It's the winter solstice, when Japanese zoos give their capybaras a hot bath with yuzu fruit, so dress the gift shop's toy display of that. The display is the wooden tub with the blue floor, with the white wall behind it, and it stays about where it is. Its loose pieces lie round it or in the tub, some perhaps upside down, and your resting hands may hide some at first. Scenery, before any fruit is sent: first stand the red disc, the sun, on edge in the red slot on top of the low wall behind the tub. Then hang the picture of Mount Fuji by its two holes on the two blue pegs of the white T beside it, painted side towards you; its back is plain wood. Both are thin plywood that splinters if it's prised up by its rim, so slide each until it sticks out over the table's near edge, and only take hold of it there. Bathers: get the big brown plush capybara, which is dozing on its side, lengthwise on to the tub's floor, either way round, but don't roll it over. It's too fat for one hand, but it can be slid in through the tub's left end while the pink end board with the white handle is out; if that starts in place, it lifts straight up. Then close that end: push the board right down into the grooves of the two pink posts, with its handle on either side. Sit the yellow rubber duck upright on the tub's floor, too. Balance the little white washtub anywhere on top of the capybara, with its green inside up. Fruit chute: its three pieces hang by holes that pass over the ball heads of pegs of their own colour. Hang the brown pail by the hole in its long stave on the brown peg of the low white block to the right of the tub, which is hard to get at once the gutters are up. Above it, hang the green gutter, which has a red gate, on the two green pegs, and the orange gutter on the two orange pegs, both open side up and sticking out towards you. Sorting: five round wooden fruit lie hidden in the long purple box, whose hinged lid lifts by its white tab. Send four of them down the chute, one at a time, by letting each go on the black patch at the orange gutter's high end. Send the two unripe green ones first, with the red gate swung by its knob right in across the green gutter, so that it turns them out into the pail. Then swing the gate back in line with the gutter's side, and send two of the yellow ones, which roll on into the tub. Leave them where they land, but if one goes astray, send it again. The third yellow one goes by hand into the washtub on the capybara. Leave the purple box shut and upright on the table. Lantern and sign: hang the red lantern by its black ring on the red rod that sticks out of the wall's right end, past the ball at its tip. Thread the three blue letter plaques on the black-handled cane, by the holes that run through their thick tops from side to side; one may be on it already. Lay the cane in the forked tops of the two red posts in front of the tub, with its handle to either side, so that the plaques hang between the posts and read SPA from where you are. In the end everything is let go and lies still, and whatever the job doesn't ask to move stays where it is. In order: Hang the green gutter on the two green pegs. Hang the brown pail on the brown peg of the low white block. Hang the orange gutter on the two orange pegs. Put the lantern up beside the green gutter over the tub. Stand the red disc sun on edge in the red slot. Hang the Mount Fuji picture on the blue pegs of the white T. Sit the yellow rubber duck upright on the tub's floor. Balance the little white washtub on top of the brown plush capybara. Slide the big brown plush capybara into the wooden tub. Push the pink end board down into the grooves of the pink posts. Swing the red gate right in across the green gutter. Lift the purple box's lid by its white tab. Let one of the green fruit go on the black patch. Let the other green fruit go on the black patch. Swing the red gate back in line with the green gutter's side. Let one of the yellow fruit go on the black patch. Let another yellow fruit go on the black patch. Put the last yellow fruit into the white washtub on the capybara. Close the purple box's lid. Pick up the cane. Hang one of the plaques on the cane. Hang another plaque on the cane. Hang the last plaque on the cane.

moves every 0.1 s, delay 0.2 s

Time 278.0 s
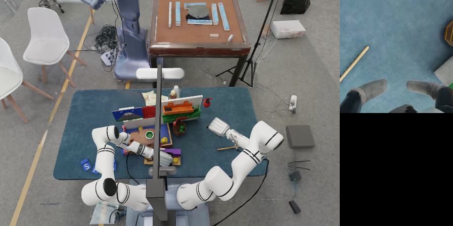C558 R566774381496599516422487562026e594678328 L495807352520594529581501441041e429710348

L499503497
hold
hold
hold
hold
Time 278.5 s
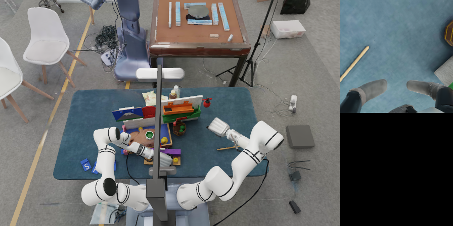C558 R566774381496599516422487562026e594678328 L495808350520594527579500439041e430713347

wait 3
L501506502
L502511504500501499500
L503515503
L503515503
L503513502
L502510501
L501506500
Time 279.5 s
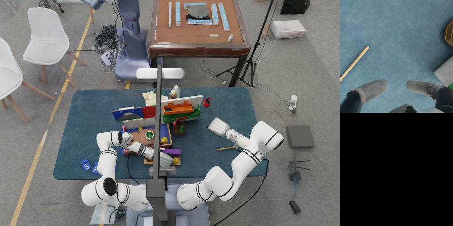C558 R566774381496599516422487562026e594678328 L496814353521594527579500438041e431719346

L500505500
L501507501
L501508501
L501508501
L501506500
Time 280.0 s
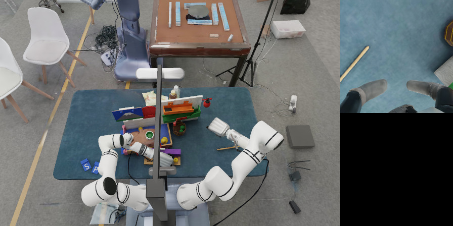C558 R566774381496599516422487562026e594678328 L497817354521594527579500438041e432723344

L500503499500500500460
L500501499500500500460
L499501500500500500475
L499501500500500500475
L500501499499499500475
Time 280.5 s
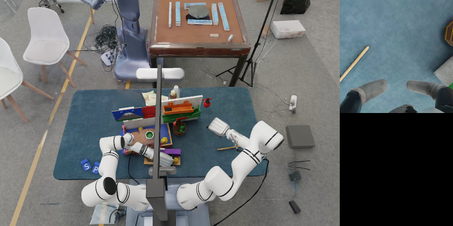C558 R566774381496599516422487562026e594678328 L497818354522594527578500438031e433726343

hold
hold
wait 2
L500497499
L500492497
L500481497
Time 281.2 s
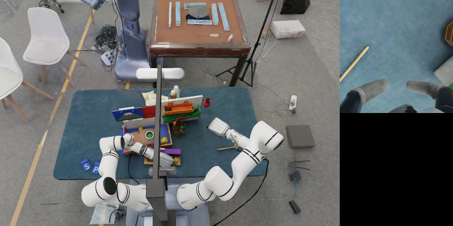C558 R566774381496599516422487562026e594678328 L497818353521594526579499439031e432722344

L501472498501499500490
L501466508503495501490
L501463514504491502490
L502460526505487502490
L502459531506485503490
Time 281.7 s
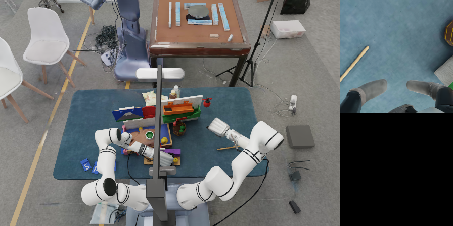C558 R566774381496599516422487562026e594678328 L497806355518593531583503444031e430709348

L502458536507483504490
L502459536506483504490
L502460536506483503490
L502461536507483503490
L502464535507483503490
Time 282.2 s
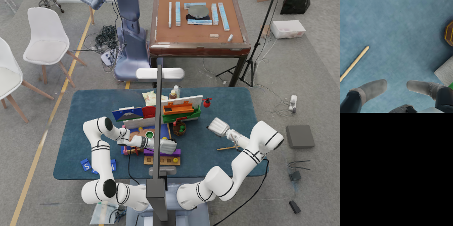C558 R566774381496599516422487562026e594678328 L497786372501590544595514471031e426688348

L502466534506483503490
L502469534506483503490
L504469534506483503490
L504472534506483503490
L503473535507483503490
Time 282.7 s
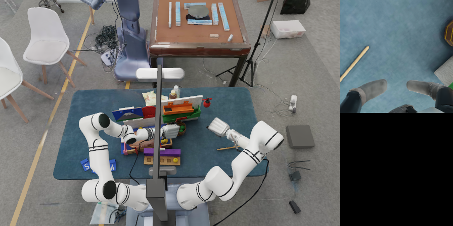C558 R566774381496599516422487562026e594678328 L497769392477582552597523506031e432674343

L502474537507483503490
L503475537508483503490
L503480532507486503490
L503487524505490503490
L502491519504493502490
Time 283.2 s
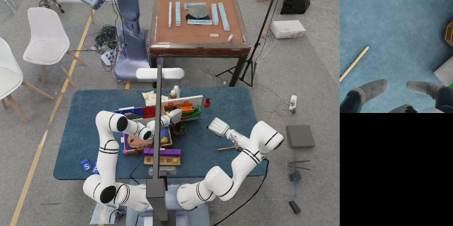C558 R566774381496599516422487562026e594678328 L497759408459576551590525534031e449667339

L502498514503495501490
L501502511502497501490
L501504509502498501490
L502501506
L502501504
